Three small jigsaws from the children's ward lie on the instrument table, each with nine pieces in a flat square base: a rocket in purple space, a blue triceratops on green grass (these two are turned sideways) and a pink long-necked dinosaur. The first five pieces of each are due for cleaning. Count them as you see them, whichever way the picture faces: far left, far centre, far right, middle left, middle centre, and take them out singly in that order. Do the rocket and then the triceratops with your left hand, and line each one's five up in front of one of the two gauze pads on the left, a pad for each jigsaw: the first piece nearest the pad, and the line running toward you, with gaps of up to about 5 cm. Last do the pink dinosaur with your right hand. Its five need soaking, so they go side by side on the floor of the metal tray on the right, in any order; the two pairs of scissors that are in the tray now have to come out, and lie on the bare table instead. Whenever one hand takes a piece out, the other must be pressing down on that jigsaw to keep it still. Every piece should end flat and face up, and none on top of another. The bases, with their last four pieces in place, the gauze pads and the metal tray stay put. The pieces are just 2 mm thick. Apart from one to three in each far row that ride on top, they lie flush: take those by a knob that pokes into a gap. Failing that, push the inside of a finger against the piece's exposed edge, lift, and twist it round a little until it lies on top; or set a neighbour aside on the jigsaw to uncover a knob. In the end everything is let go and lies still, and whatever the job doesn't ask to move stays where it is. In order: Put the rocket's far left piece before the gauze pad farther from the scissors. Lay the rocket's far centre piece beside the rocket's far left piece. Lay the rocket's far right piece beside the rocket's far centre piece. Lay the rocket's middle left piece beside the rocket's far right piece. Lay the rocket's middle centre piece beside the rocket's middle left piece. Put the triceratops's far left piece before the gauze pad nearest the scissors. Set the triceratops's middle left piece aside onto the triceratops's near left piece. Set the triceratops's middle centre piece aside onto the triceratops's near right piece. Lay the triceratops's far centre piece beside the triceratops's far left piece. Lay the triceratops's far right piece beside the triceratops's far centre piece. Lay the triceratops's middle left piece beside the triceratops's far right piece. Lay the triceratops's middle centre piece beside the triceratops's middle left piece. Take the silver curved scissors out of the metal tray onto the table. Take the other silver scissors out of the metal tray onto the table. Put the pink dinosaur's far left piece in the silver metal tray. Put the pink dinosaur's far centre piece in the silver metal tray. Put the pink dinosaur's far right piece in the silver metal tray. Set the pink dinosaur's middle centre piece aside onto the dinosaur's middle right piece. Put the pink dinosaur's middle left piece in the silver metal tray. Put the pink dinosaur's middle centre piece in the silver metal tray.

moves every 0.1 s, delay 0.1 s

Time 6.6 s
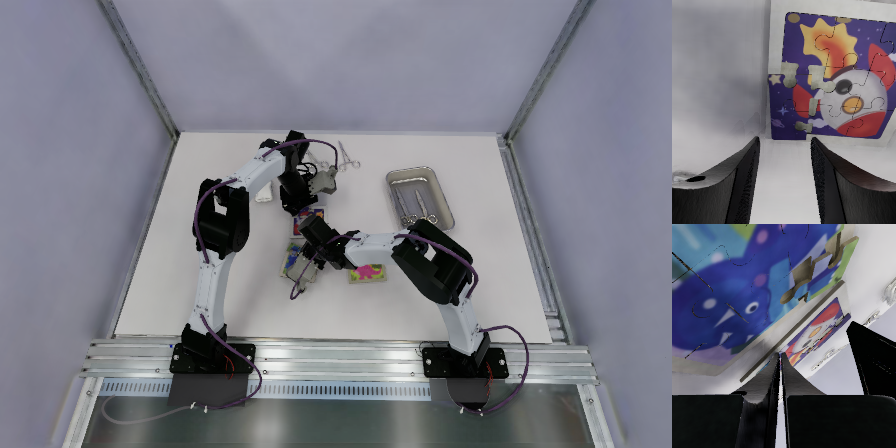C558 R484734382459577548429439536000 L472728405526596506510503401039

R503506498 L498502498
R503506498 L498502498
R503505498 L498501498
R504505498 L498501498
R504505498 L499501498
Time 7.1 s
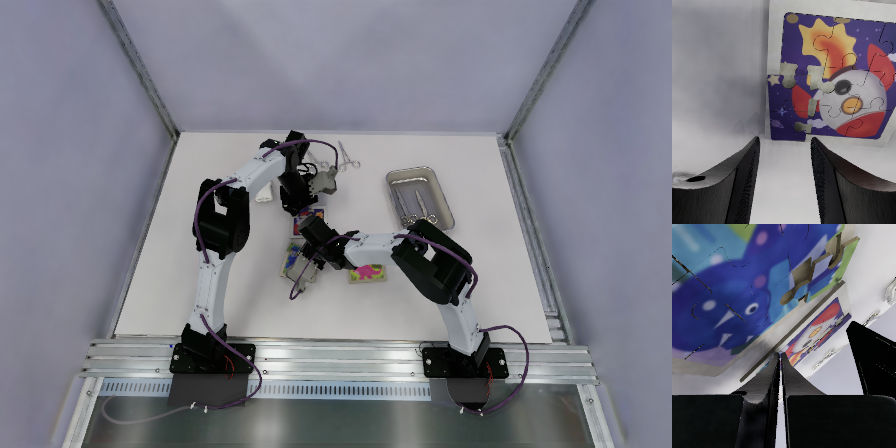C558 R484734382459577549429440537000 L472729405526596506510503401039

R504505498
R504505499
R503504499
R503504499
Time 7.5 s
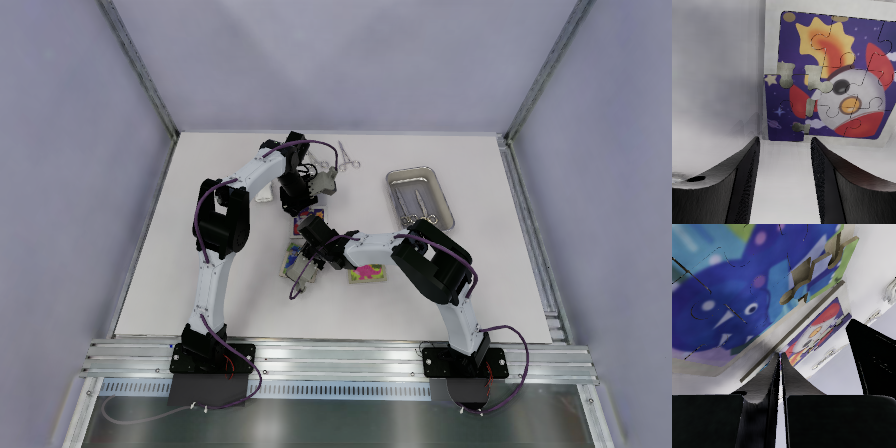C558 R484734382459577549429440537000 L471729404526596505510502401039

R502504499 L499503499499499500500
R502504499 L498506498
R503504499 L498508497498499501500
R503504499 L499509497
R503503499 L500506500498499501500
R502504499 L499507500
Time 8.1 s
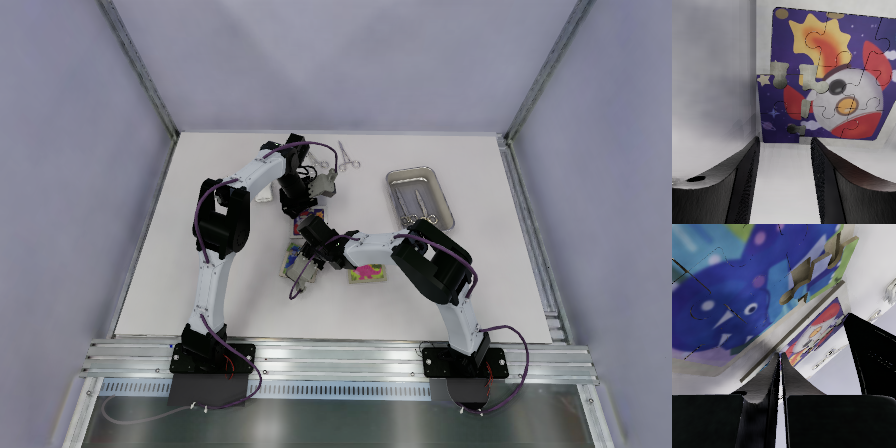C558 R484734382459577548429440537000 L471730403525597504510501401039

R502504499 L500505500
R503504499 L500503501
R503504499 L500503501
R503504499 L500503501
R503504499 L500502501
R503504499 L500502501
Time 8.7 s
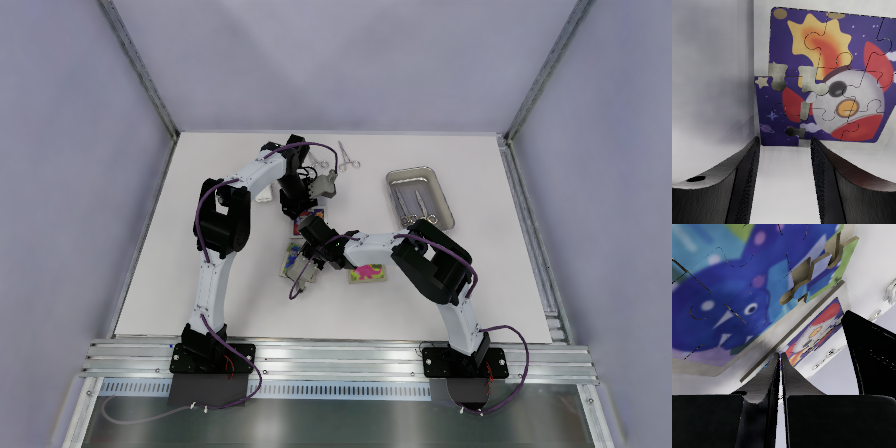C558 R484734382459577549429440537000 L471731403525597503510500401039

R503504499 L500502501
R502504499 L500502501
R502504499 L500502501
R502504499 L500502501
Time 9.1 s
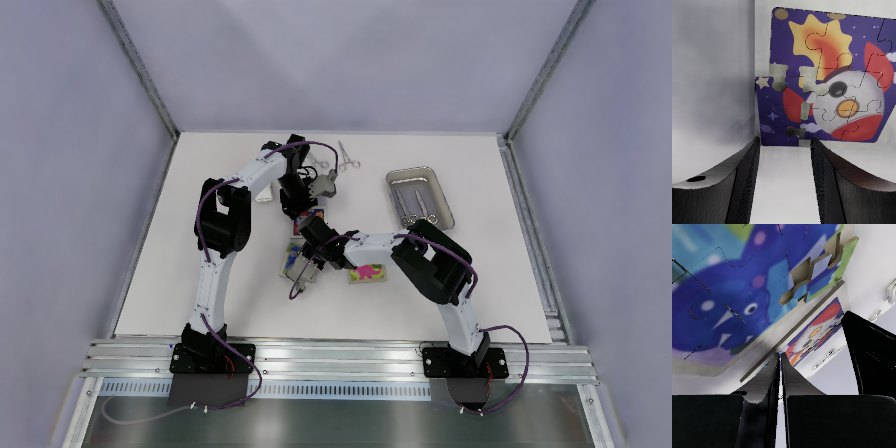C558 R484734382459577549429440537000 L471731403525597502511500401039

R503504499 L500502501501500500480
R503504499 L500502501501500500480
R503504499 L500502499500501500486
R503504499 L499502497499501500491
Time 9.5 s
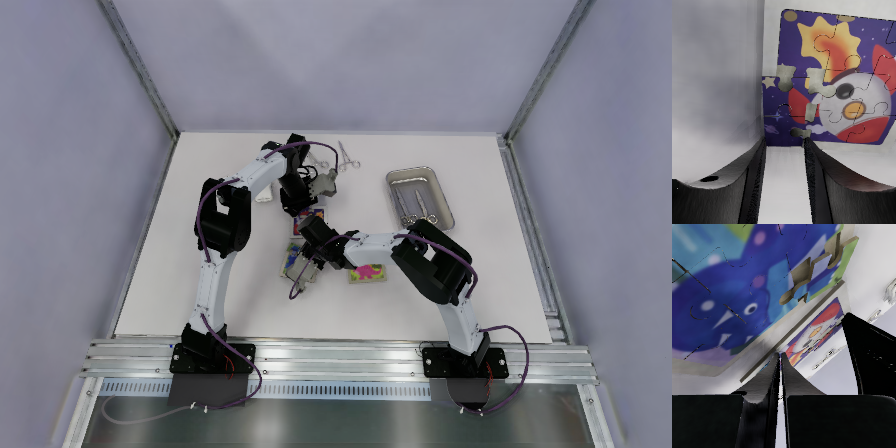C558 R484734382459577549429440537000 L471731404524597504511501401029

R503504499 L499502497499501500491
R503504499 L499502497499500500491
R502504499 L500493498500500499490
R502504499 L501484499502500498490
R502504498 L501477500504500498490
R503504499 L502470501506500497490
R503504499 L502471501505500497490
R503504499 L502471501505500497490
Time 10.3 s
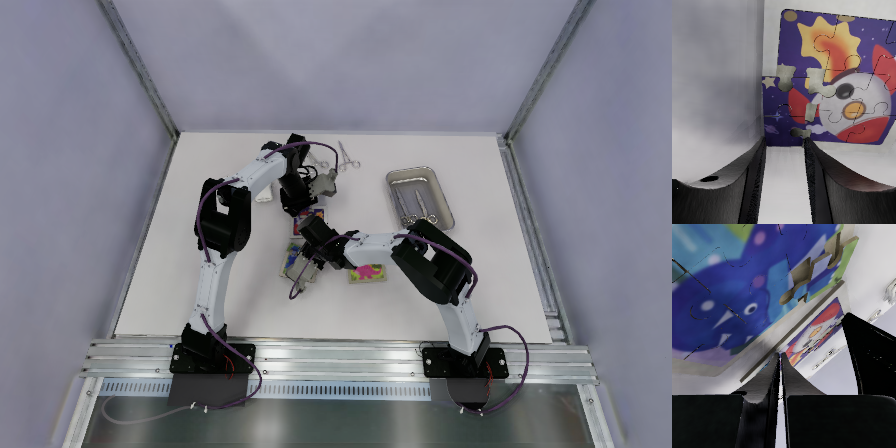C558 R484734382459577549429440537000 L471731404524597504511501401029

R502504499 L502471502505500497490
R503504499 L502471503506500497490
R503504499 L503471503506500497490
R503504499 L502471503506500497490
R502504498 L502472503505500497490
R502504499 L502477502504500498490
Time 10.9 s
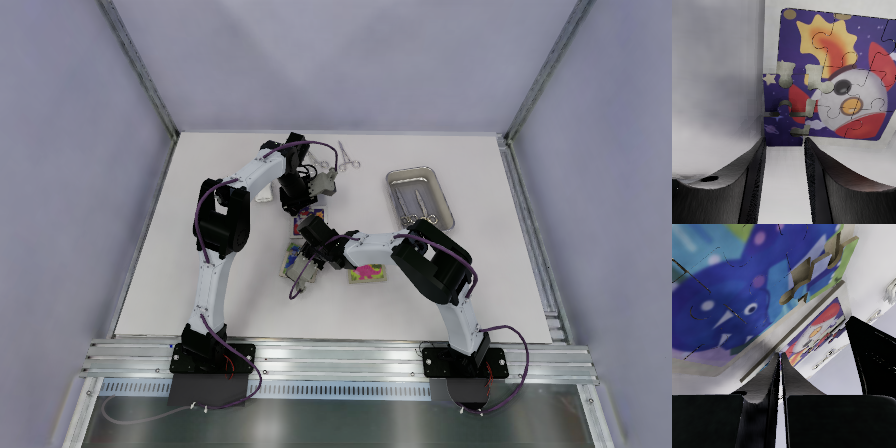C558 R484734382459577549429440537000 L471729404525597506511503401029

R503504499 L502487501503500498490
R503504499 L501496501
R503504499 L501502501
R502504499 L501504501
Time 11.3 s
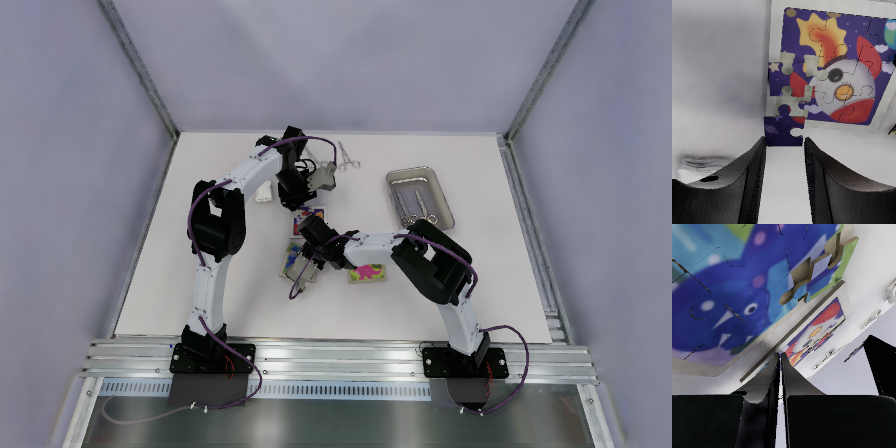C558 R484734382459577549429440537000 L471723404527596509511506401029

R503504499 L500504501
R503504499 L500504501
R503504499 L500504501
R502504498 L501502502
R502504498 L501501502
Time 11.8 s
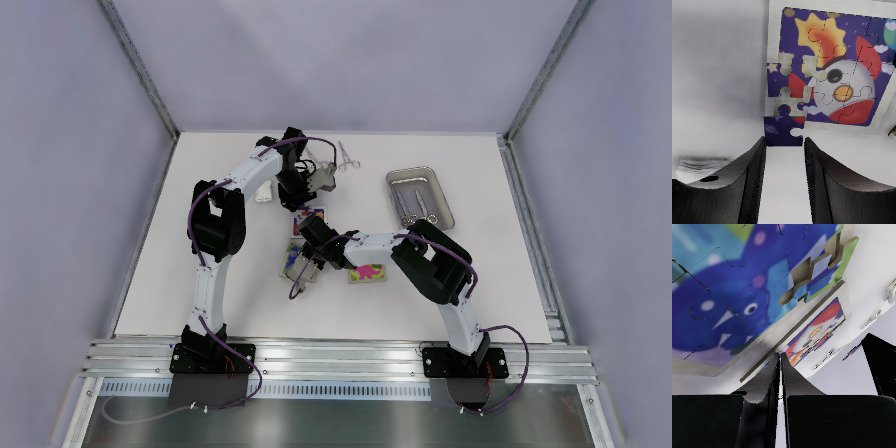C558 R484734382459577549429440537000 L471724404527596508511506401029

R503504499
R503504499
R503504499
R502504499
R503504499 L495501501500504500490
R503504499 L489501502501508500490
R503504499 L477501502502511500490
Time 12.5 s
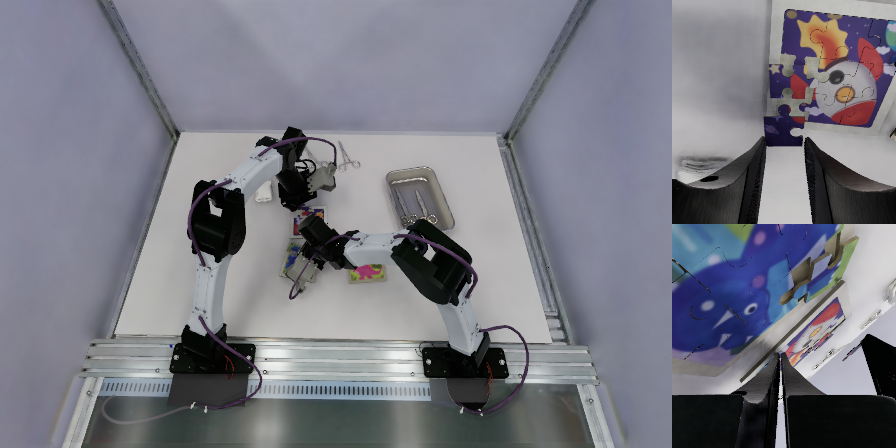C558 R484734382459577549429440537000 L472724404528596509509506401029

R502504498 L468500501502513501490
R502504499 L451499500502513501490
R502504499 L443493502504512501490
R503504499 L443491500504510501490
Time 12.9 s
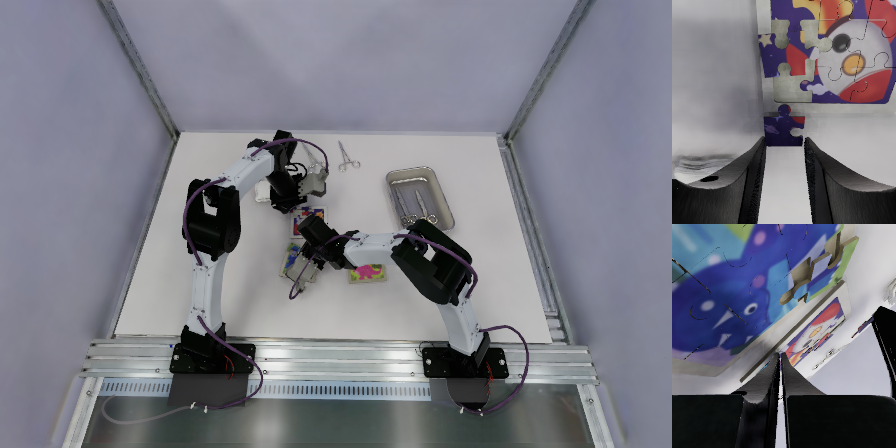C558 R484734382459577549429440537000 L463727404527596505501505400029

R503504499 L446492499503508502490
R503504499 L459500497500505502490
R502503499 L469507494497503502490
R502503498 L482512492495501501490
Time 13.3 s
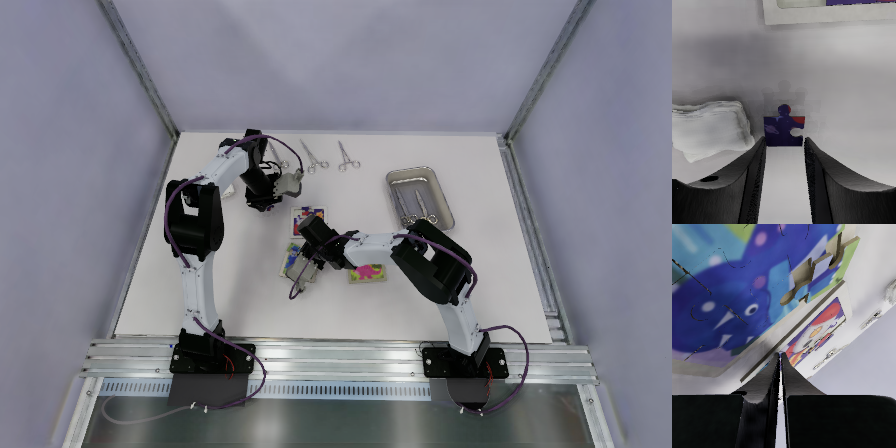C558 R484734382459577549429440537000 L447726405527596507497508400029

R502503498 L490515491494500501490
R502503498 L494517490493499501490
R502503498 L495520489492500501490
R502503498 L494521489492500501490
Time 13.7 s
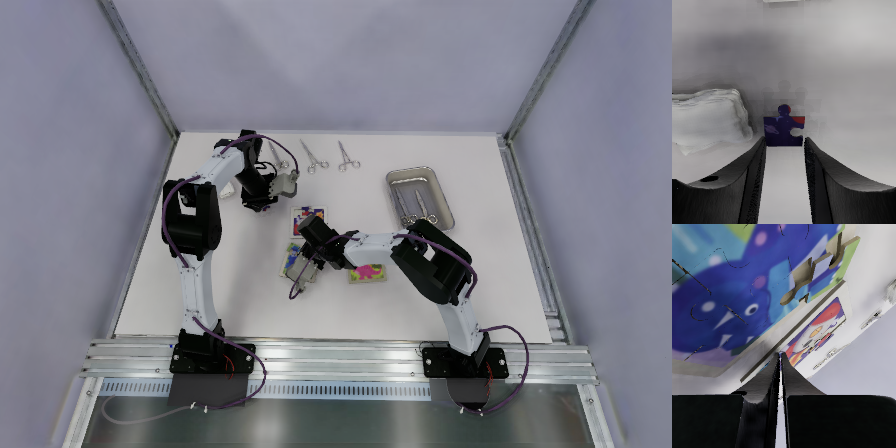C558 R484734382460577549429440537000 L445727405526596506497508400029

R502503498 L494522489492500501490
R502503498 L495518490493500501490
R502503498 L495515491494500501490
R502503498 L495514491494500501490
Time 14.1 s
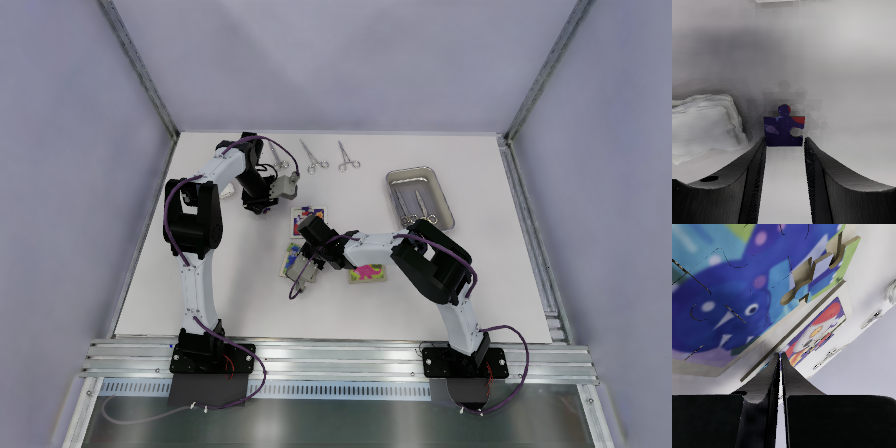C558 R484734382460577549429440537000 L445729405526596504497505400029

R502503498 L495514491494500501490
R502503498 L495514491494500501490
R502503498 L495512492495500501490
R502503498 L495508493496500501490
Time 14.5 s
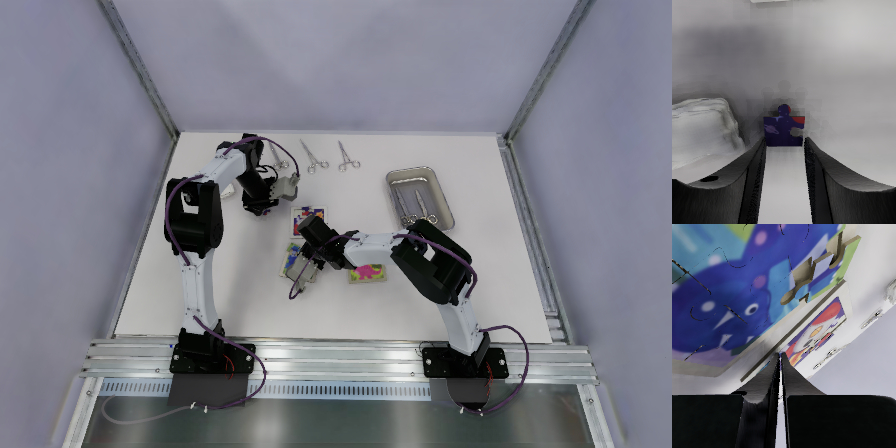C558 R484734382460577549429440537000 L445731404526597502497503400029

R501503498 L497502496
R501503498 L498499498
R501503498 L499499498
R502503498 L499499498
